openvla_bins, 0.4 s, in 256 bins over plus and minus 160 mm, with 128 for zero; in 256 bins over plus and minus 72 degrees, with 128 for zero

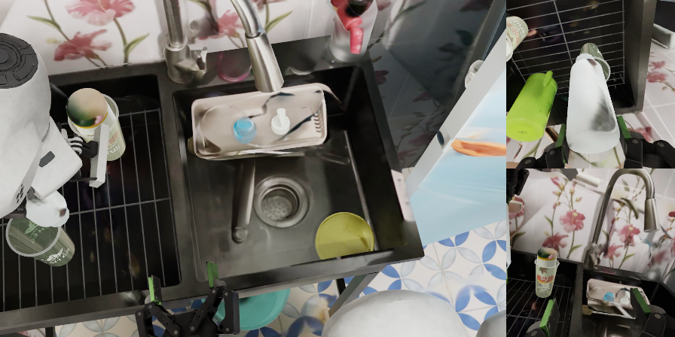R -103 147 885, -16 -92 36, 93 -26 -26, 88. L -336 24 867, -29 37 88, 10 93 -35, 59. Camera 1226, 0 -37 -93

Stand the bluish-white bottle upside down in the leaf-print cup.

128 128 128 128 128 128 255 103 137 137 126 125 131 54
